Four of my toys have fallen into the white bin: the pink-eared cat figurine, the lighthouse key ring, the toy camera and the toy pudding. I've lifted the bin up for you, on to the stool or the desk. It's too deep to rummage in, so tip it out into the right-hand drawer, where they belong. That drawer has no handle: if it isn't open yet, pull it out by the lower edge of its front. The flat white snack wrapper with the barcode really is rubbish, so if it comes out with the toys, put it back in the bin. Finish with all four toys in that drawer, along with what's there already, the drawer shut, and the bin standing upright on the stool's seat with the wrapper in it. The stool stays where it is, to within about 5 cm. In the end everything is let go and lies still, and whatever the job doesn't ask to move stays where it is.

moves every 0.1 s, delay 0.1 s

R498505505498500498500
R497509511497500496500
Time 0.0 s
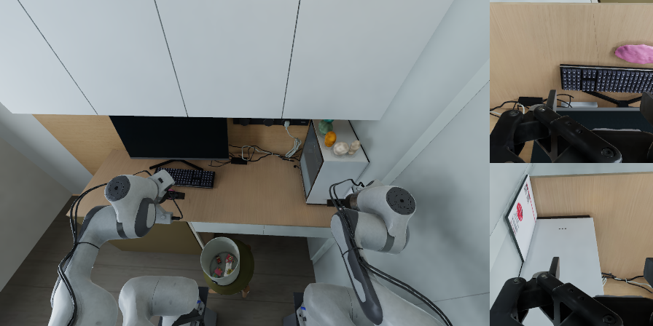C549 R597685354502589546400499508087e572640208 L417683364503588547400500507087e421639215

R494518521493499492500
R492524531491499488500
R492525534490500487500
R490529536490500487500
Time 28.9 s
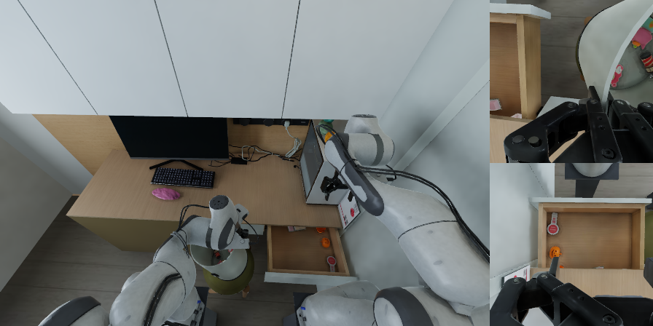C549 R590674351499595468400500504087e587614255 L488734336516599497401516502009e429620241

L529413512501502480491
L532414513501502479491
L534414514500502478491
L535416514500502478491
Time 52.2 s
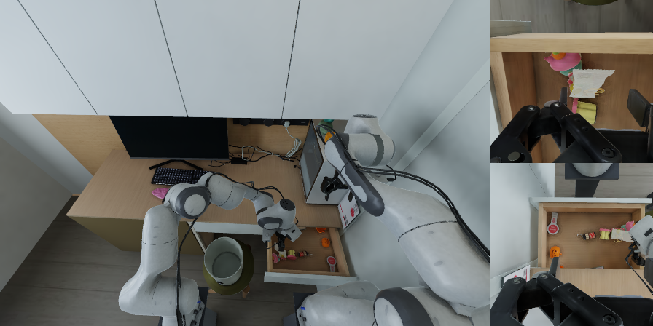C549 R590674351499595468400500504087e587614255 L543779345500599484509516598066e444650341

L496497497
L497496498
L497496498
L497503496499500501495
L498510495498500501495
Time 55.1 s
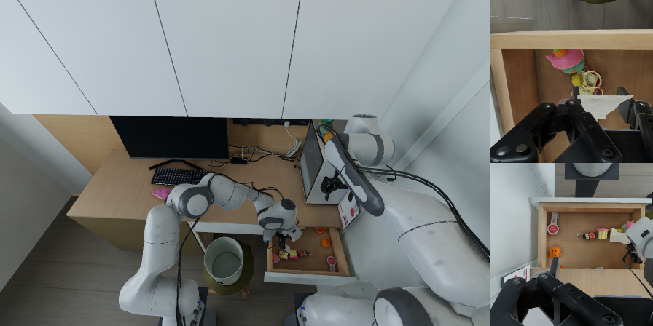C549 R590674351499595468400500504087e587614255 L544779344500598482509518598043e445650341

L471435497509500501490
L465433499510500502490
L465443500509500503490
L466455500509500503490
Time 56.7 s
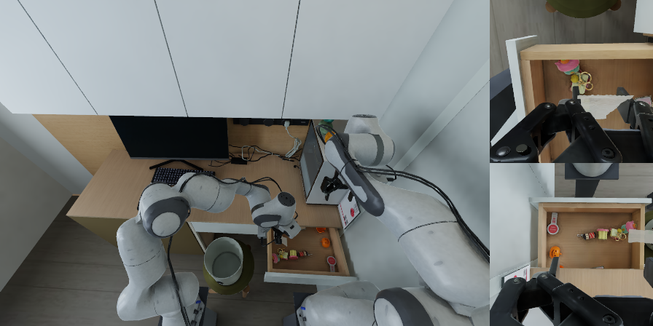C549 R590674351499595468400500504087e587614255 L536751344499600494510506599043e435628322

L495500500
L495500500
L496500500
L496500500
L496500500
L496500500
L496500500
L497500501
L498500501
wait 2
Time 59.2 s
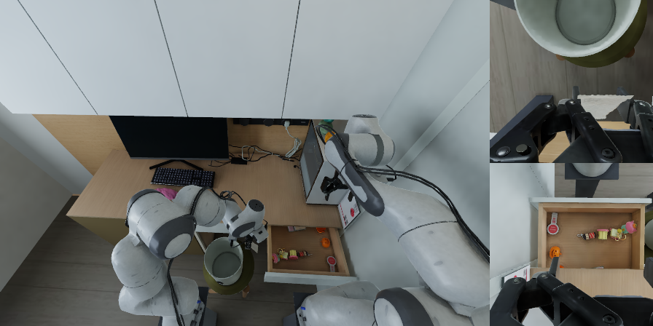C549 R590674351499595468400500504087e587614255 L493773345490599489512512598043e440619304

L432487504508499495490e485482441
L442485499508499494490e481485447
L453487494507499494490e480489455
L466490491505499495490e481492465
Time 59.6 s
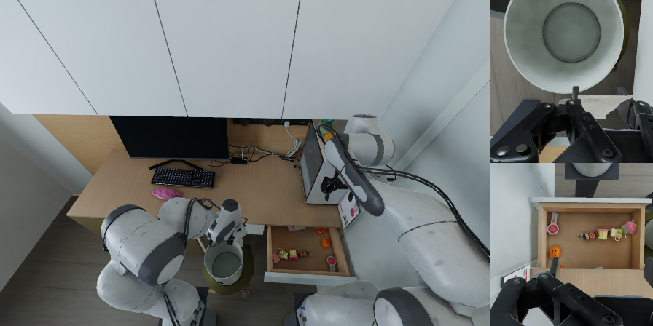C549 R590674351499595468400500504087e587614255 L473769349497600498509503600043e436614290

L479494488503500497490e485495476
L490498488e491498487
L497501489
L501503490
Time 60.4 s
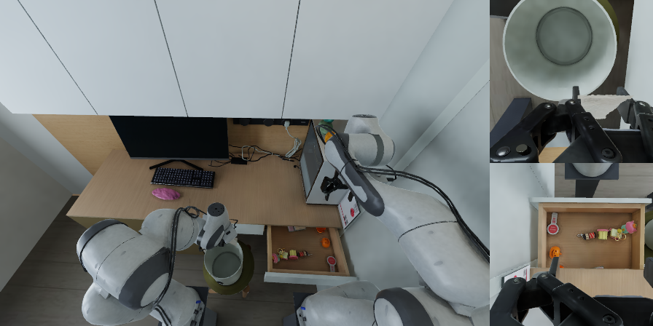C549 R590674351499595468400500504087e587614255 L468766348501600502509498600043e432613282

L500505494497501501490
L500505494497501501490
L500505494497501501490
L500505494497501501490
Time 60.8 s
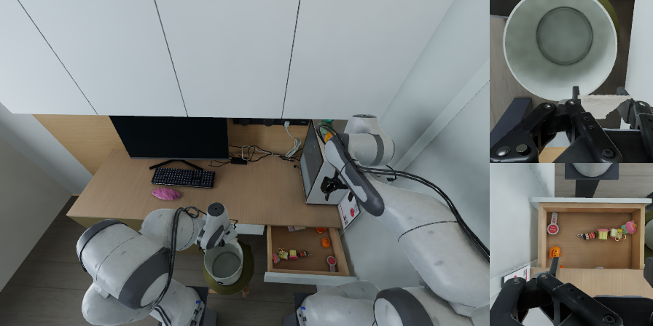C549 R590674351499595468400500504087e587614255 L468766348501600502509498600043e432613282

L500505494497501502490
L500505494498501502490
L500505494498501502490
L500505494498501502490
L500505494
L500505494
L500505495
L500504497
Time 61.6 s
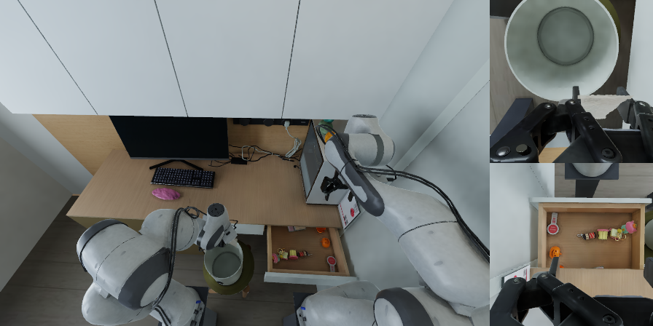C549 R590674351499595468400500504087e587614255 L468766347501600502510498599043e432613282

L500503498
L500503499
L500502499
L500502499
L500502499
L500502499
L500502499
L500502499
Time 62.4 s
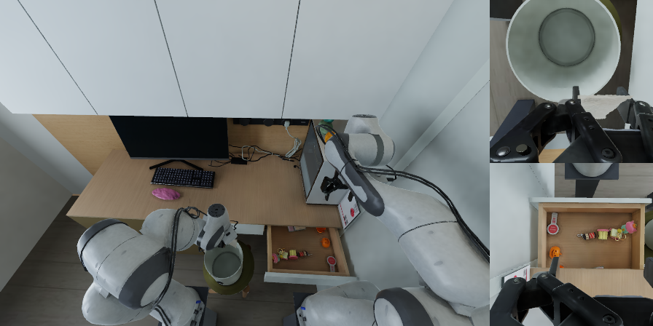C549 R590674351499595468400500504087e587614255 L468767346500600501511499599043e432613282

hold
hold
L502500502
L502500502
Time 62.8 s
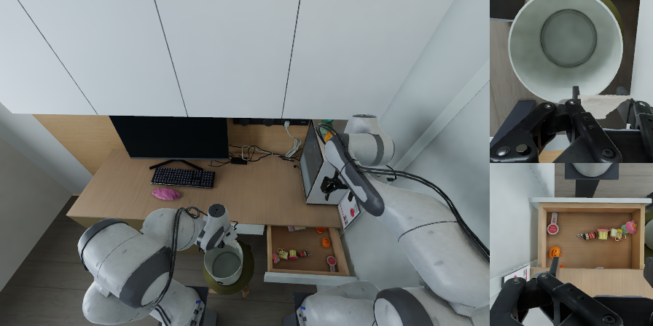C549 R590674351499595468400500504087e587614255 L468767346500600501510499599043e432613282

L502500502
L502512500
L503524499
L504537497
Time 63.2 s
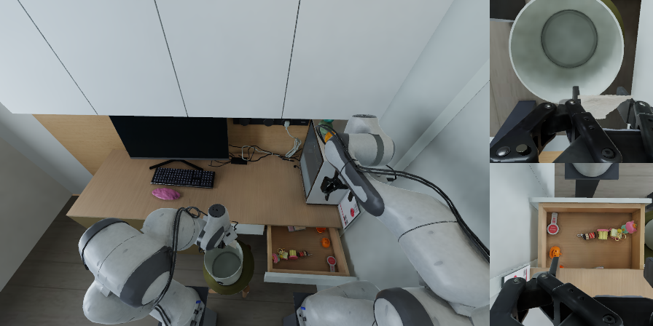C549 R590674351499595468400500504087e587614255 L468769345499600500510500599043e433613286

L504548496
L504554495
L503544497
L504545498
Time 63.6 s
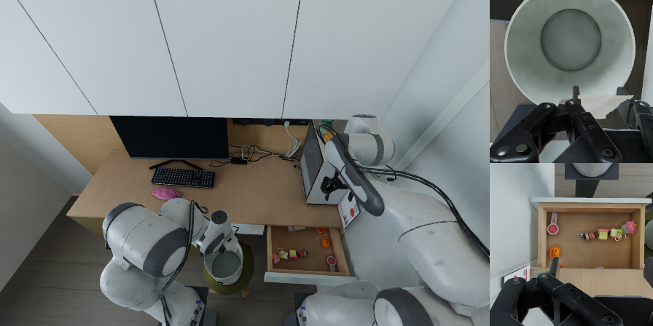C549 R590674351499595468400500504087e587614255 L468781343498600500510500599043e439617299

L506545500
L507549500
L506541500
L505544501
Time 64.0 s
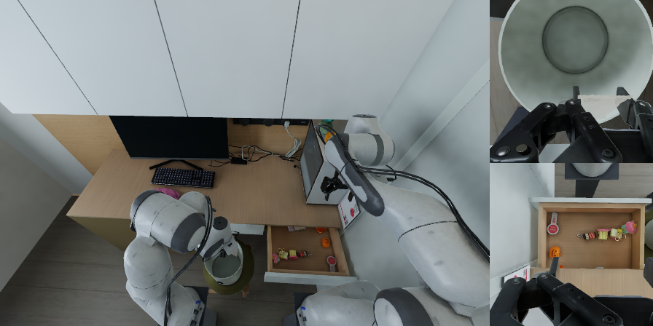C549 R590674351499595468400500504087e587614255 L468793341499600499510501599043e448625312

L505546502
L504550502
L504540503
L503543504
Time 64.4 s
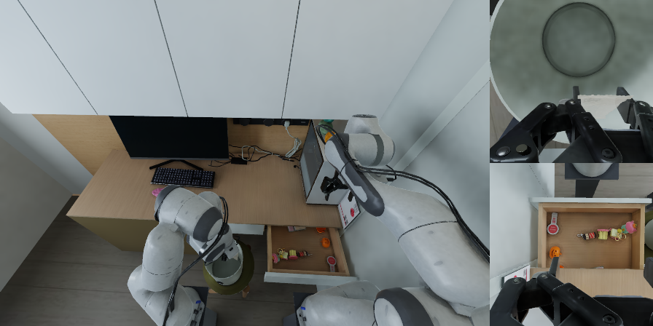C549 R590674351499595468400500504087e587614255 L469805339499600499511501599043e457636323

L503545506
L503546507
L502551507
L502554506e520560530
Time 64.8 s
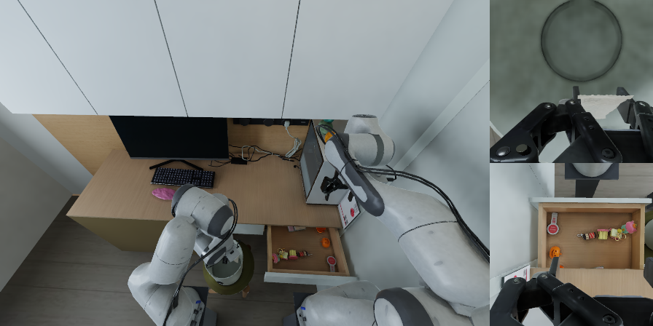C549 R590674351499595468400500504087e587614255 L469816339499600498511502599043e464648331

L502552507e517558526
L503553506
L503554506
L502545507
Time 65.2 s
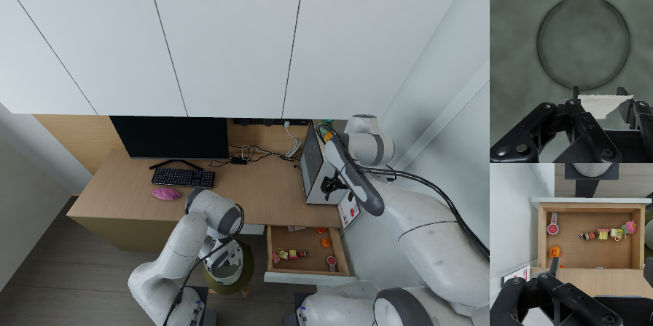C549 R590674351499595468400500504087e587614255 L469829339498600498509502600043e468661336

L502546507
L503547507502501498490
L503537507502501498490
L503540507502501498490
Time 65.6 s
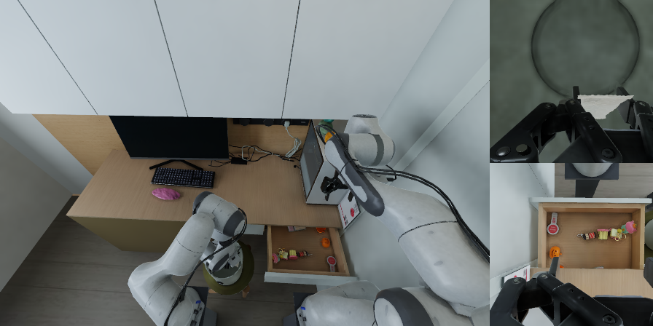C549 R590674351499595468400500504087e587614255 L469841339498600498509502600043e471675340

L503543507502500498490
L503534507503500497490
L503534507503500497490
L503533506502500497490
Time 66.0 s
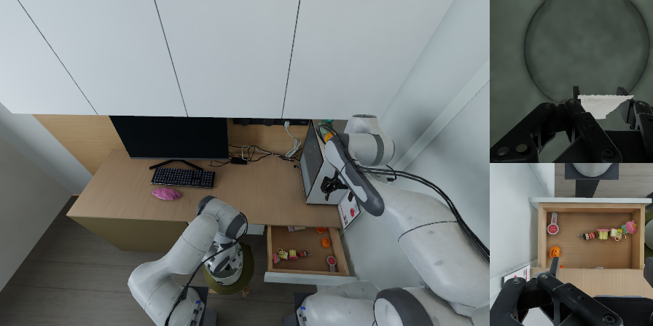C549 R590674351499595468400500504087e587614255 L469852339498600498509502600043e472686342

L503529506502500498490
L503524506502500498490e496527503
L503516506502500498525
L503509506502500498525
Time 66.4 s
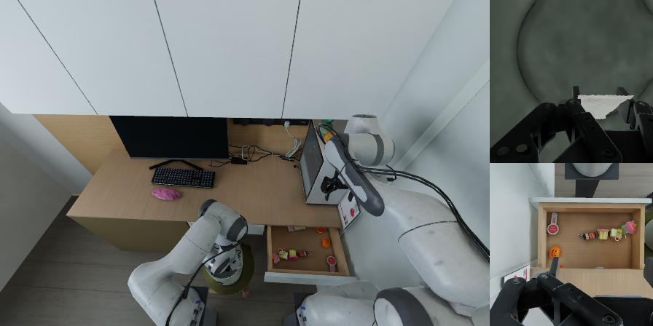C549 R590674351499595468400500504087e587614255 L469859339498600498509502600043e472693342

L503504505502500498525
L503501505502500498518
L502491505502500498509
L502482504
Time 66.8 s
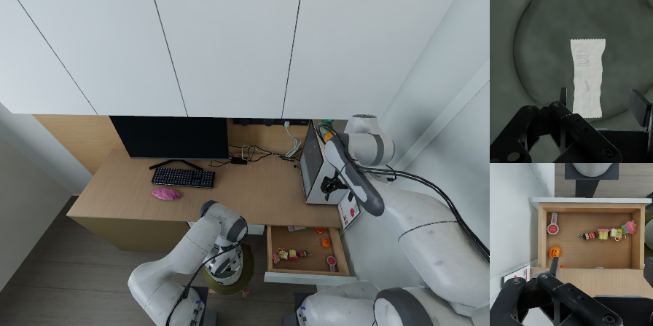C549 R590674351499595468400500504087e587614255 L469861339498600498509502600068e472694342

L502464504
L501447503
L501432502
L500423502
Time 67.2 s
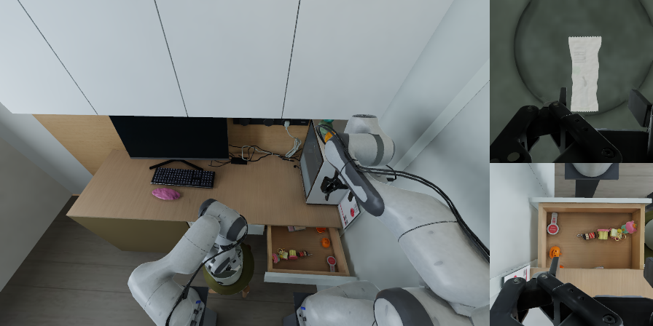C549 R590674351499595468400500504087e587614255 L470854340499600499509501600068e472687342

L499414500
L497408498
L495427496
L494425496
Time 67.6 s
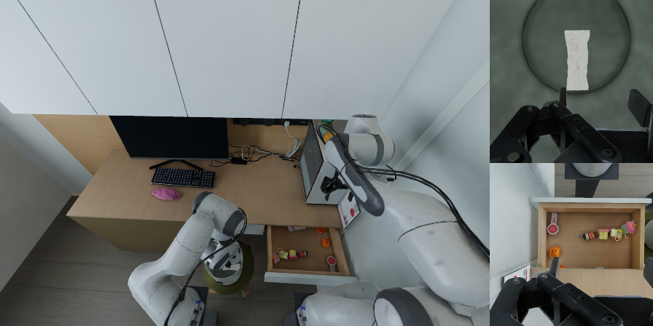C549 R590674351499595468400500504087e587614255 L471834342500600501509499600068e469668338

L494421495
L494413496
L495429496
L495425496
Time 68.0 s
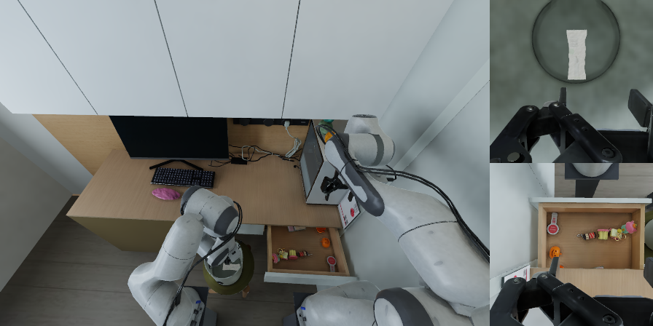C549 R590674351499595468400500504087e587614255 L471816342499600500509500600068e464649331

L494433495
L494438495
L495453496
L495468496
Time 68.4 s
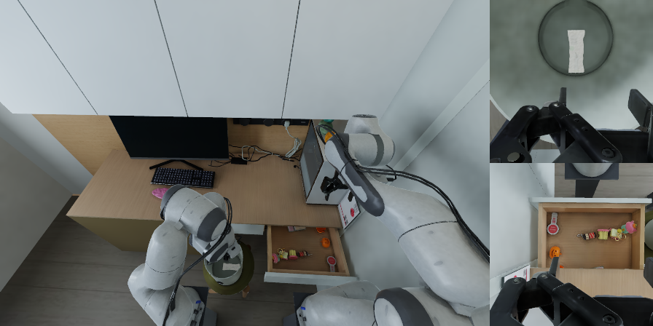C549 R590674351499595468400500504087e587614255 L471801342499600500508500600068e457634321

L495481496
L496489497
L496493497
L497494499
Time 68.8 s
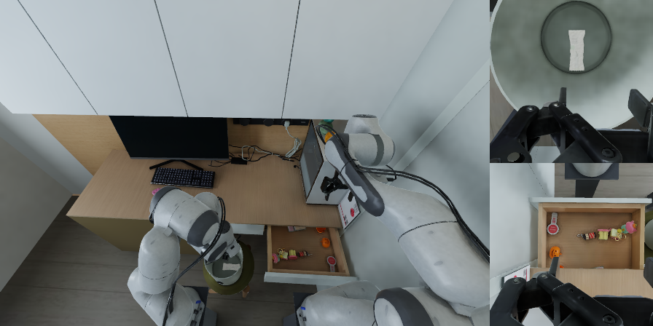C549 R590674351499595468400500504087e587614255 L470797341499600500508500600068e453629317

L498494500
L499494501
L499494501
L499495501
L499495501
L499495501
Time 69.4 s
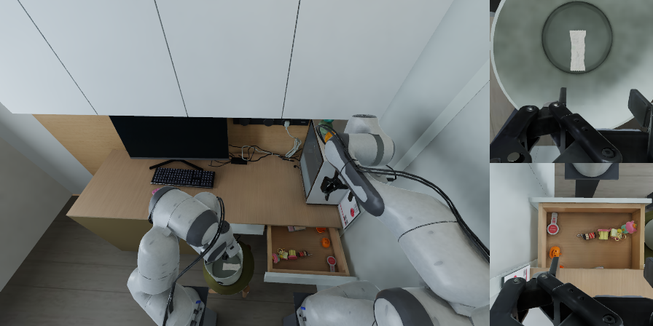C549 R590674351499595468400500504087e587614255 L470797340499600500508500600068e453629317

L499496501
L499496501
L499496501
L499497501
L499497501
L499497501
L499497501
L499497501
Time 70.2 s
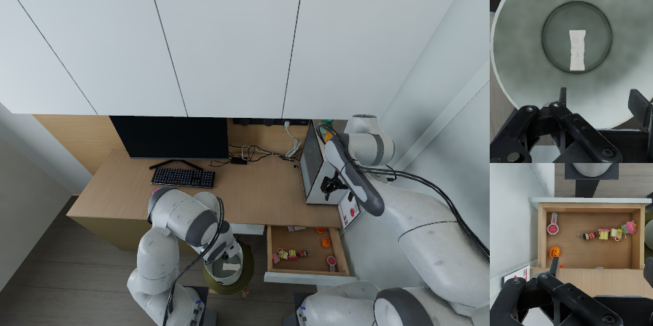C549 R590674351499595468400500504087e587614255 L470797340499600500508500600068e452629316

L499497501
L499497500
hold
hold
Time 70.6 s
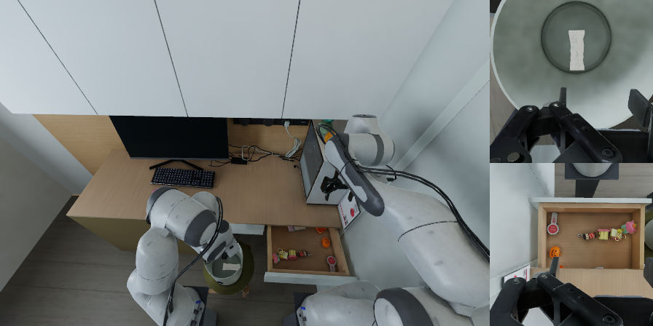C549 R590674351499595468400500504087e587614255 L470796341500600500509500600068e452628316

hold
hold
hold
hold
L506499494500496500486
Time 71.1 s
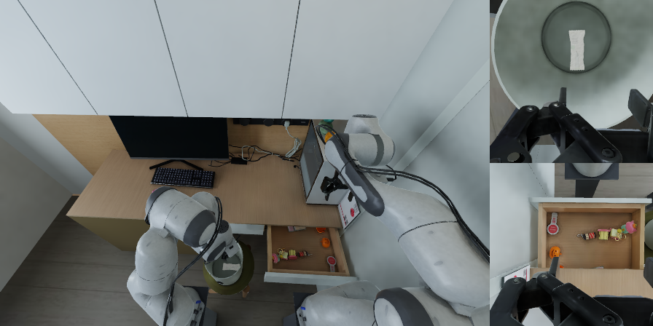C549 R590674351499595468400500504087e587614255 L470796341500600500509500600068e451628316

L511498488500492500486
L521495478500484500476
L529493470500478500486
L527493472501481500487
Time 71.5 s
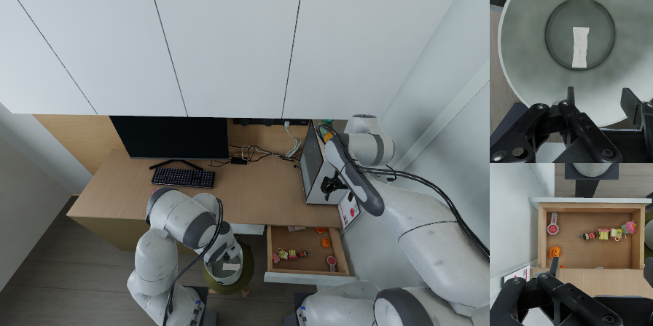C549 R590674351499595468400500504087e587614255 L472795338500600499502501600049e453627314

L529492469501479500483
L529491468501477501487
L524492474500480500487
L527491471500479500480
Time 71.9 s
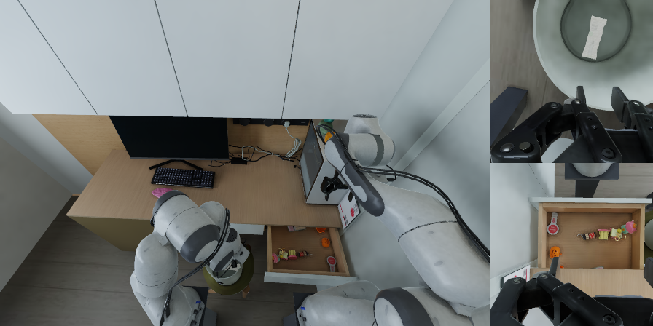C549 R590674351499595468400500504087e587614255 L481794329500600499483500599031e457626307

L528491470501476500486
L523492475501479501489
L527492471501478500486
L530491470501477500487
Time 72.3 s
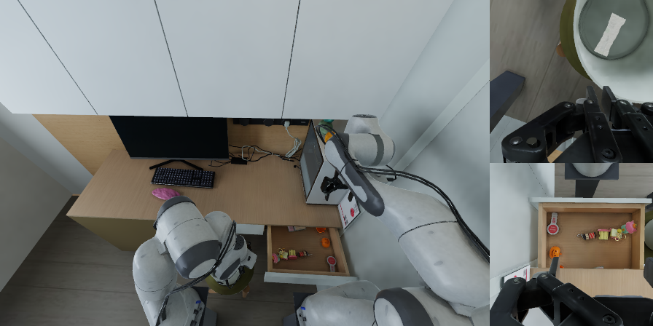C549 R590674351499595468400500504087e587614255 L488791321500600499465500594013e460624300

L526493476501479500488
L531494475500478500500
L534495475500476500500
L530496481501479500500
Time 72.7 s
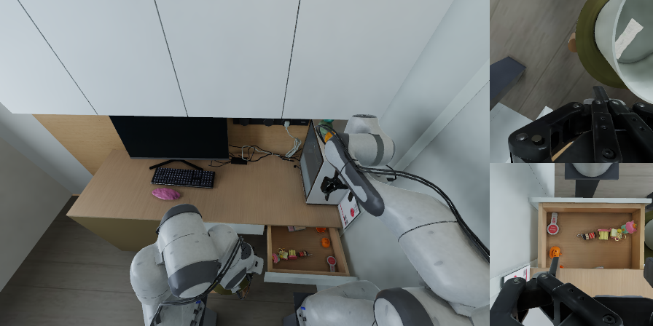C549 R590674351499595468400500504087e587614255 L495789312500600499448500585000e462623292

L535498480501478500500
L538499479501476500499
L534501483501479500499
L538502482501478500499
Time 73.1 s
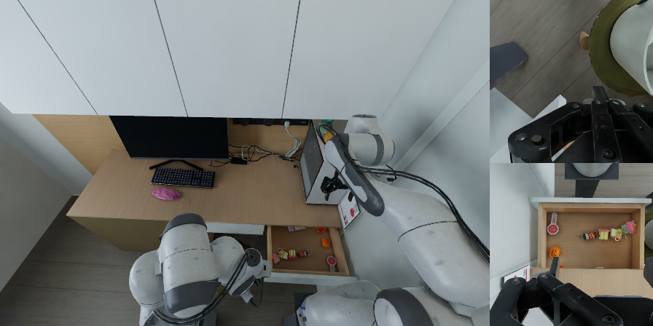C549 R590674351499595468400500504087e587614255 L504788305500600499432500573001e464623284

L540504482501476500499
L535506486501479500499
L540508491502483500499
L545509497502487501499e527517479
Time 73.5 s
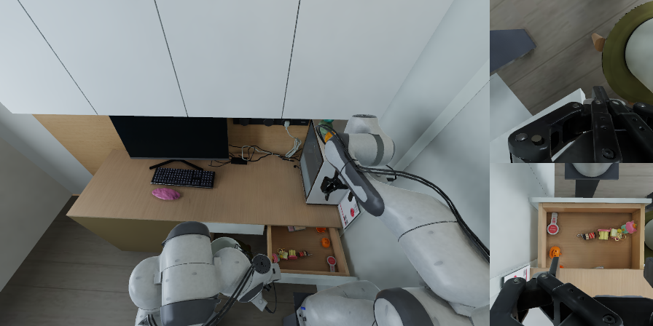C549 R590674351499595468400500504087e587614255 L514786298500600498420502560001e466623279

L543509502502489501499
L543510510503492501499
L541511517503494501499
L530511530504495500499
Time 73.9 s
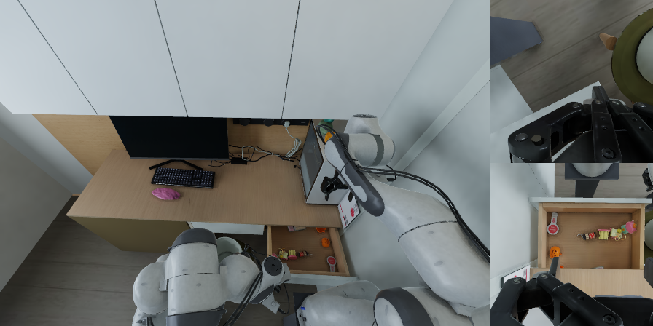C549 R590674351499595468400500504087e587614255 L526786297500600498415502553001e470625276

L522512539504495500499
L514512548506492500499
L510511554508491500499
L509510558509490499499
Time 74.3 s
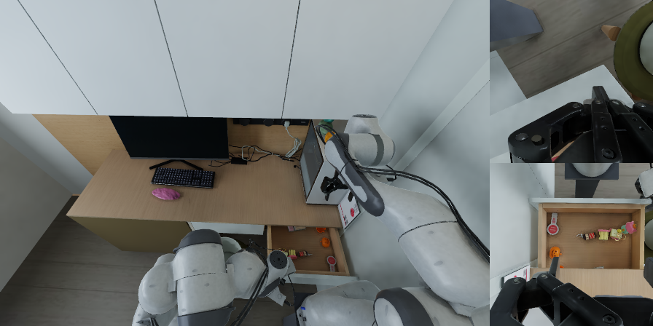C549 R590674351499595468400500504087e587614255 L529786305501600499413501549001e473628277

L510511565511488498499
L510511569512487498499
L510512571513486497499
L509512572514486497499
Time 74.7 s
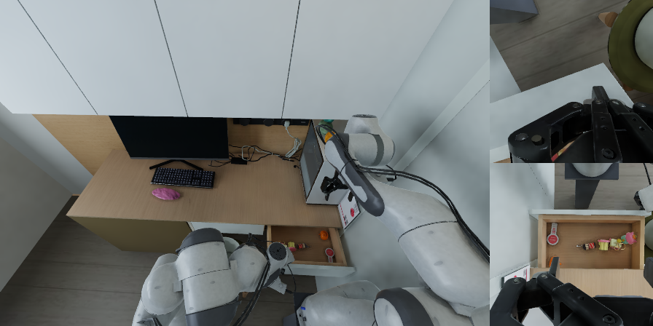C549 R590674351499595468400500504087e587614255 L530787317502600504409500541001e476629278

L509512573514486497499
L509512572514486497499
L509511573514486497499
L509511573515486497499
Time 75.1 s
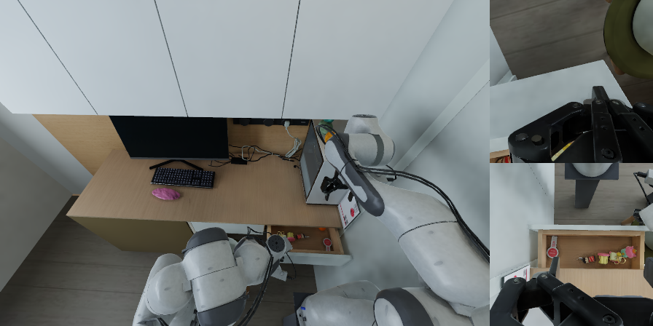C549 R590674351499595468400500504087e587614255 L531788333503599513404499529001e480633280

L510511573515486497499
L510510573515486497499
L510510574515486497499
L510509573515486497499
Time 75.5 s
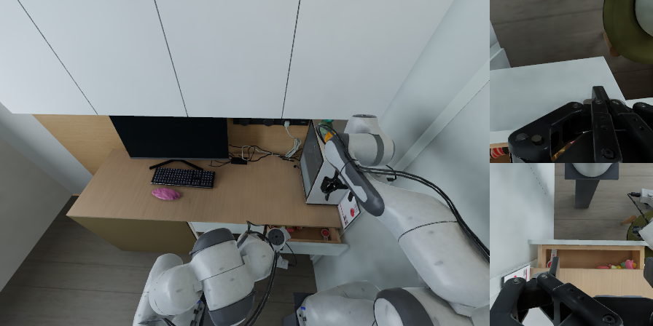C549 R590674351499595468400500504087e587614255 L531788346502598520402498519001e484637281

L510509574514488497499
L510509574513489497499
L509508560511492497499
L509507556510494498499
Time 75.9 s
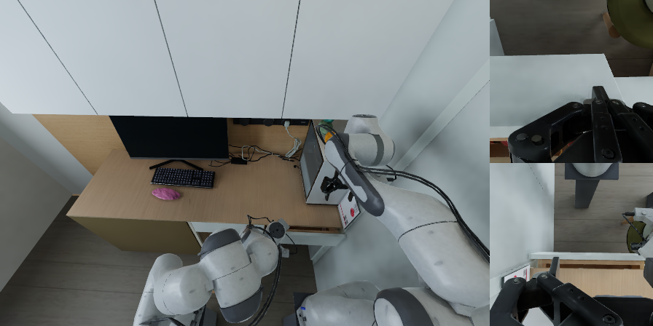C549 R590674351499595468400500504087e587614255 L532790360501596527400499509001e489643283

L508506552508496498499
L509505548507497499499
L509504547506498499499
L508504537506499499499
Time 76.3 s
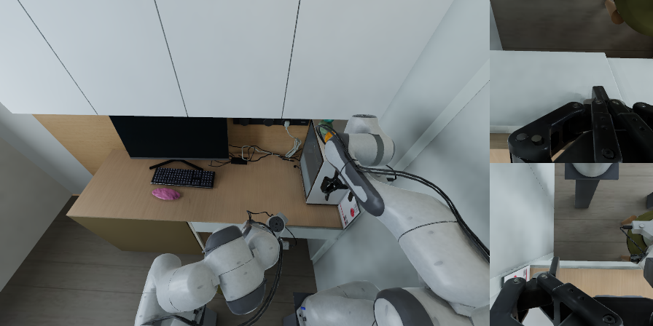C549 R590674351499595468400500504087e587614255 L532790370501596529400500505001e491646287

L507504529505500500499
L505500512506501500514
L502497498506501500507
L502496492506501500505
